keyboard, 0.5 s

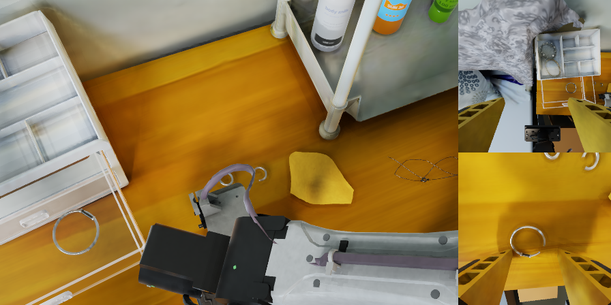R 22 728 118, 0 98 20, 94 -7 34, 65. L -329 433 91, -17 88 44, 92 -2 39, 94. Camera 743, 0 94 35, 100 0 0

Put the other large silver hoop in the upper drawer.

R> a1 f3 k11 e2 l3
